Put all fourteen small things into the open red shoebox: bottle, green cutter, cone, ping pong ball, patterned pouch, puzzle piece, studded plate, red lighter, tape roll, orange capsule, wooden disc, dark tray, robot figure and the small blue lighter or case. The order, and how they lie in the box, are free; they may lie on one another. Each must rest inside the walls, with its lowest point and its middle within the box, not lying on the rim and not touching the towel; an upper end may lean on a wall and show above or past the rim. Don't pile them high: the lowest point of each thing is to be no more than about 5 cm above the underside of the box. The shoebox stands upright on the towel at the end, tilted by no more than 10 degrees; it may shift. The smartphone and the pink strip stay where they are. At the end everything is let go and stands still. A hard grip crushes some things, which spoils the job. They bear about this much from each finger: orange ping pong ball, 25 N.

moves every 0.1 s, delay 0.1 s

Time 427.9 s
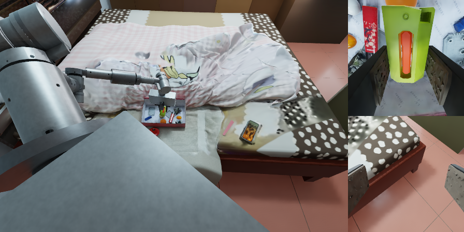C553 R696661304548568555575501434078e603622191 L481707422498599513402495518035e409597370 E542553

L518522517501505500500
L508518509500502500490
L505512503
L502506501500500500504
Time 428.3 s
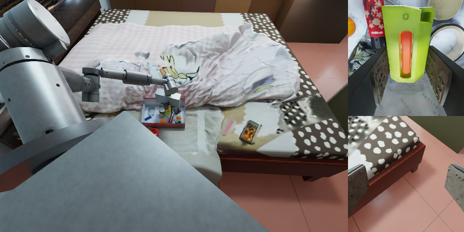C553 R696661304548568555575501434078e603622191 L487715429499599515404495528035e421599373 E542553

L502502500
L500500500500500500490
hold
L500500500500500500504
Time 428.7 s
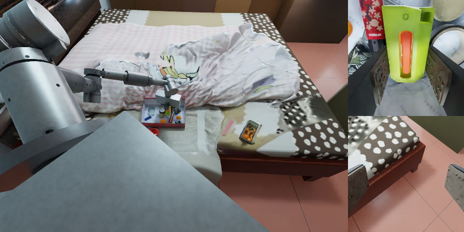C553 R696661304548568555575501434078e603622191 L488716429499599515404495528035e422600373 E542553

hold
L500500500500500500514
L500499500500500500510
L500487498
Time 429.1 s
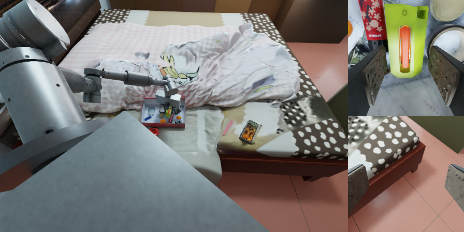C553 R696661304548568555575501434078e603622191 L488716429499599515404495528046e420599373 E542553

L499474496
L497458491
L494446487499501500500
L481467470497502500511
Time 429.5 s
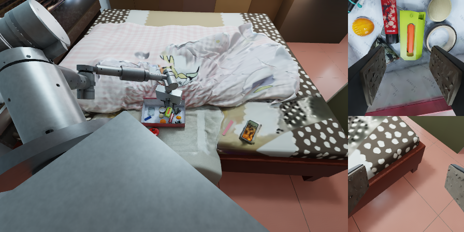C553 R696661304548568555575501434078e603622191 L489702426500599514404496529045e414596374 E542553

L469490455495503500511
L461504446493503501525
L462507447494503501522
L462513449495503501506
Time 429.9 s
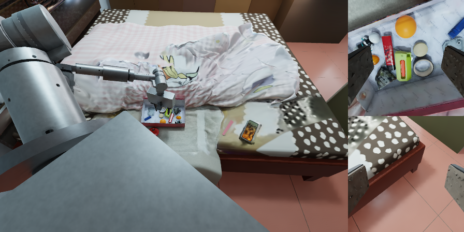C553 R696661304548568555575501434078e603622191 L478697407501600507406498534075e398593369 E542553

L465518451495503501500
L477527469497501501500
L490532488
L499525496
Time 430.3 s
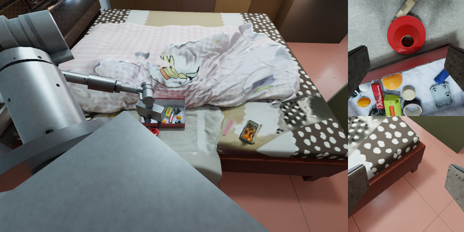C553 R696661304548568555575501434078e603622191 L465707391499600501407498536078e388593361 E542553

L500517499
L501508500
L501502499
hold
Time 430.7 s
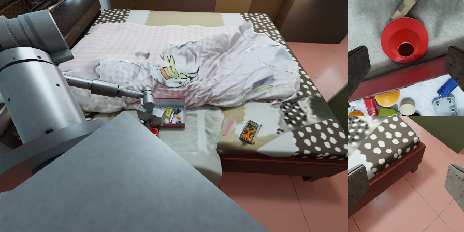C553 R696661304548568555575501434078e603622191 L465713391499600501406498535078e391596360 E542553

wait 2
L500511499499505500500
L501521497499509500500
L501523498500505500500
L501524498
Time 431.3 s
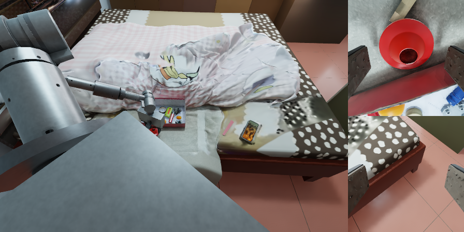C553 R696661304548568555575501434078e603622191 L465720390499600501410499543078e393597360 E542553

L501518499
L500513500
L501506500499501500484
L501502499499501500484
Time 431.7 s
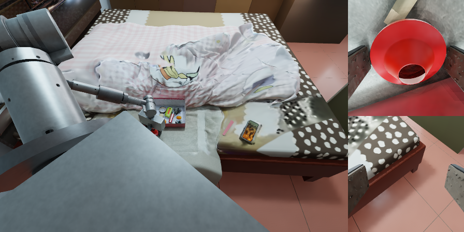C553 R696661304548568555575501434078e603622191 L465726390499600500410499543068e396600359 E542553

L500500500500500500494
L500500500500500500495
L500500500500500500495
L500500500500500500504
L500488500500500500490
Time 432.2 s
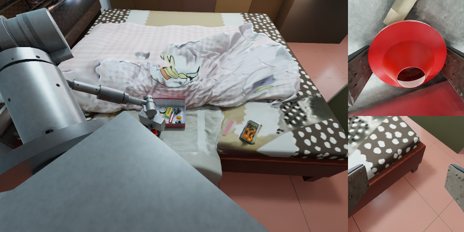C553 R696661304548568555575501434078e603622191 L465726390499600500410499544068e395599360 E542553

L500476499500500500504
L498459499501500500500
L500446499502501500500
L495463523504503501500
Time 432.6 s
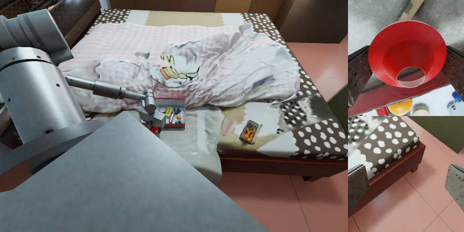C553 R696661304548568555575501434078e603622191 L467709389500600501411500545068e392595362 E542553

L492481546505504501500
L491496557506504500500
L492507558506505500500
L493512557506505500500
